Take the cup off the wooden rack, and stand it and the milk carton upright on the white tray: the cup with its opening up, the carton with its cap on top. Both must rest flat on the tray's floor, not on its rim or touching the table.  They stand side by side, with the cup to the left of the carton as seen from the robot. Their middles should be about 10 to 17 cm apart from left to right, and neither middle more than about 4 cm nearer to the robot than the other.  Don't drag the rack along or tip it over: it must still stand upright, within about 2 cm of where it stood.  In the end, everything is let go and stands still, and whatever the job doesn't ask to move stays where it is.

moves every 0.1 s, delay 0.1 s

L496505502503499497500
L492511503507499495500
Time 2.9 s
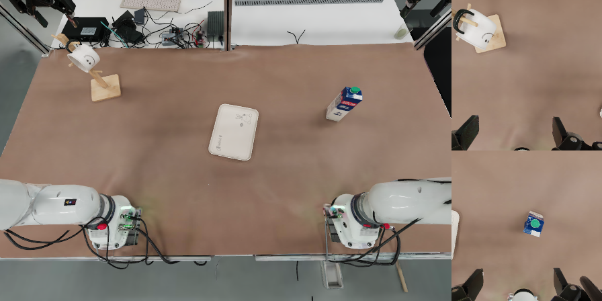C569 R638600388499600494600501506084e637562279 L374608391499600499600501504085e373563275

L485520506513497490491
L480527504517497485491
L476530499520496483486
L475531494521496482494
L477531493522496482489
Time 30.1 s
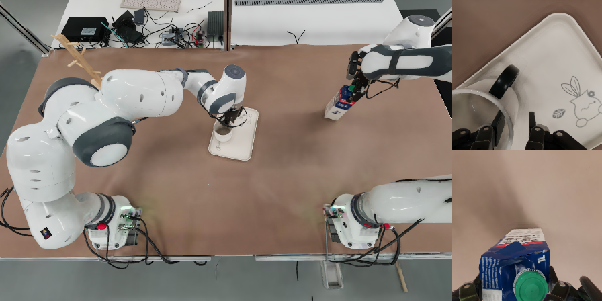C569 R640687388500600500532500595069e637563282 L505718367497600499576503565030e425593302

R454468488 L495469496
R454475486499499500490 L493462494
R455480486 L492459494498500502500
R454485485 L491456493
R454487485500499501490 L490456492498500502500
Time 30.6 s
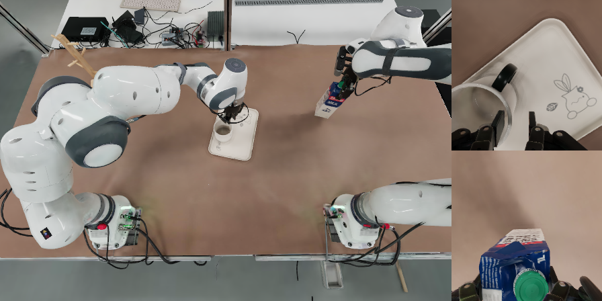C569 R623681385501600501530499595069e635562277 L506709368498600500576502565030e423590300

R456487485 L488459491498500503500
R455488484 L484461488498500503500
R453488484500499501490 L481463486498500502500
R454489484 L479466484
R453489484 L472470479
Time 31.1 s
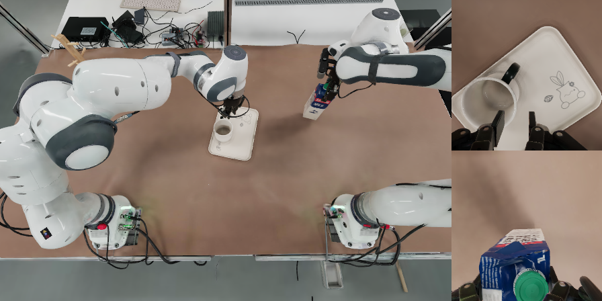C569 R606681382501600501528499596069e632562276 L505697368499600500576501565030e419585297

R453489485 L467473475
R455488486499500501490 L464476473
R453488487 L461479471498500502500
R451488489499499501490 L459482470
R452489490 L459485470
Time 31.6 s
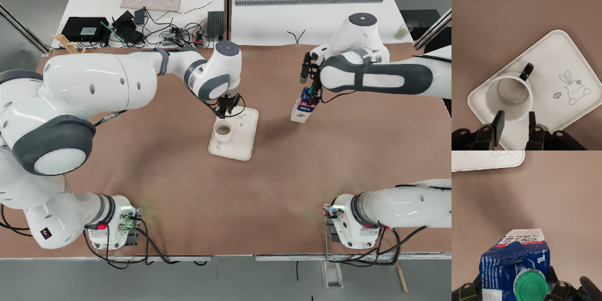C569 R589680377501600502527498596069e630562276 L498691362498600499576502565030e412578293

R451490491 L460486471500500500500
R450492492498499501490 L460486472
R452493494 L461487473
R451494494 L460487472
R450494494 L460486472
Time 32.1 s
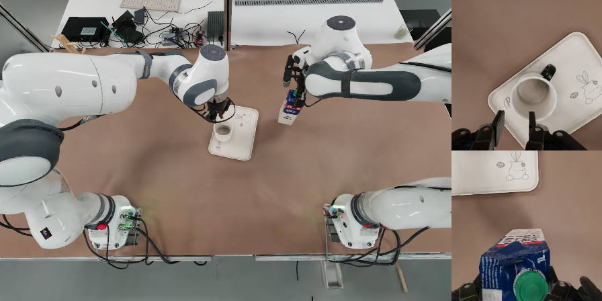C569 R572679374500600503525497597069e627563277 L489688355498600500576501565030e404572287

R452494494498499500490 L462487473500500499500
R451494494 L462487473
R452494495 L461487473
R454495496499499498490 L461487474
R454497497 L465488477
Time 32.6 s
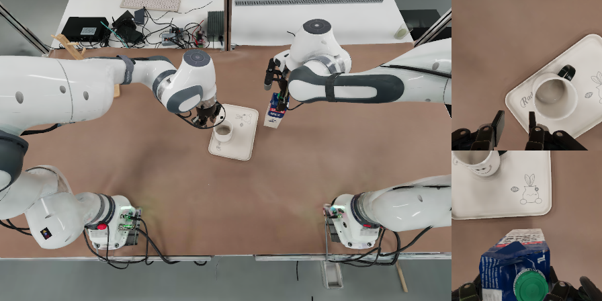C569 R554679370499600502524499597069e623564282 L479685348499600500576501565030e395567280

R454500497499498498490 L469489480
R455501498 L473490483
R457504498 L478492487
R460506499 L483494491
R465506500 L486495493
